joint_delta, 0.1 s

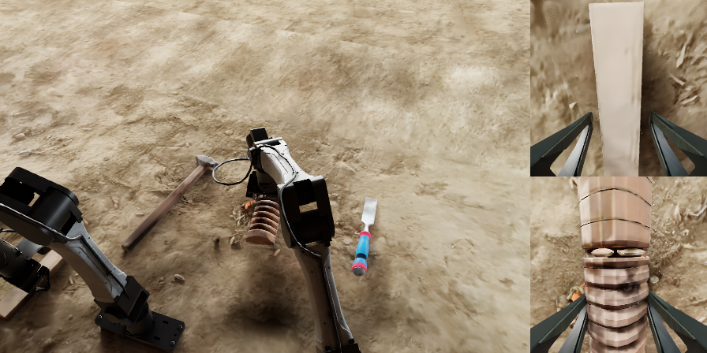R joints 36 143 124 -58 8 27, 445 68 340, 26 2 -97, 15 -99 2, 72. L joints 94 107 63 -49 12 102, 16 535 323, 21 -5 -98, -14 -99 2, 76. Camera -373 -202 1334, 65 23 -72, 33 -94 0

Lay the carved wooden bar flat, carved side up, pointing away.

R488537551516536570459 L500500500500500500499
